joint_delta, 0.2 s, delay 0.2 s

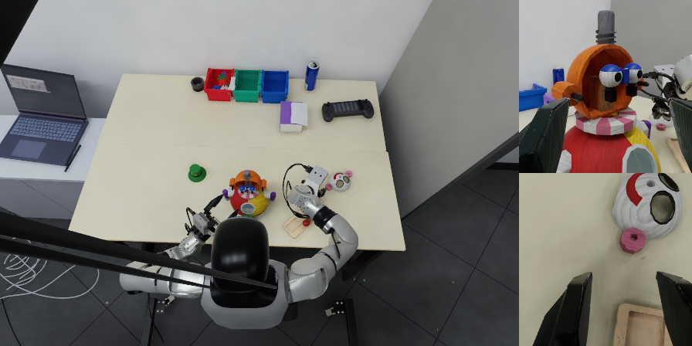R joints -52 -49 51 1 108 7 -85, 356 -230 65, 51 -50 -70, -62 -78 10, 41. L joints -13 66 -58 -22 -36 -49 14, 241 73 183, 69 -66 30, -69 -72 0, 65. Camera -110 -47 1058, 47 3 -88, 2 -100 -2

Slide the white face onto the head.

R525577431589440467483499 L500500500500500500500499
